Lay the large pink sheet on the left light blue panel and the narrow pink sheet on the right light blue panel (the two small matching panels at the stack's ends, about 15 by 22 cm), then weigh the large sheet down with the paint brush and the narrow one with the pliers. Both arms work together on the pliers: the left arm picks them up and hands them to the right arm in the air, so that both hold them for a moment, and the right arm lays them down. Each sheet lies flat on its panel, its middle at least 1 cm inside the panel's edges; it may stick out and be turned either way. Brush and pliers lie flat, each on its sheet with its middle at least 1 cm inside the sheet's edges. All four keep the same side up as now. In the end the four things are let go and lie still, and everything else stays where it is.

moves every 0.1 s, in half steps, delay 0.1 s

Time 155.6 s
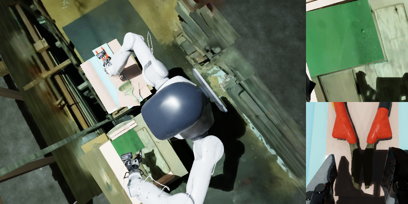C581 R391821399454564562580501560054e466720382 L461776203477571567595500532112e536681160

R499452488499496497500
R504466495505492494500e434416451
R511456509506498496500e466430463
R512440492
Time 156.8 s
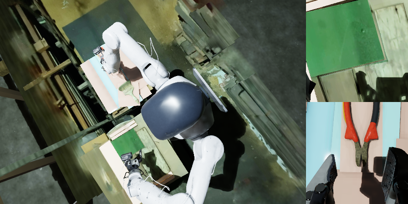C581 R394794394453563562580500561054e449679365 L461776203477571567595500532112e536681160

R503504499
R503504499
R503502499
R503502499
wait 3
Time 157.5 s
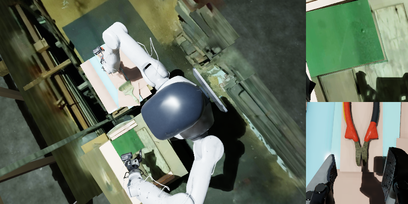C581 R394794393453564561580500560054e449679365 L461776203477571567595500532112e536681160

hold
hold
hold
hold
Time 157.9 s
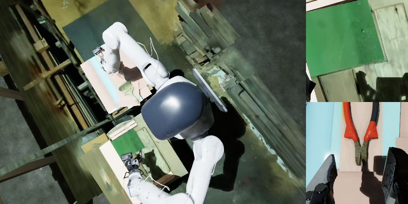C581 R394794394454564561580500560054e449679365 L461776203477571567595500532112e536681160

hold
hold
hold
hold
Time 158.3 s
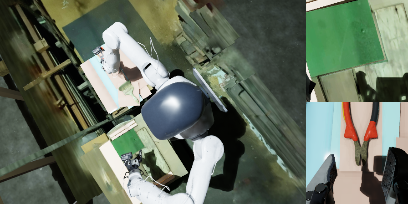C581 R394794393454564561580500560054e449679365 L461776203477571567595500532112e536681160

hold
hold
hold
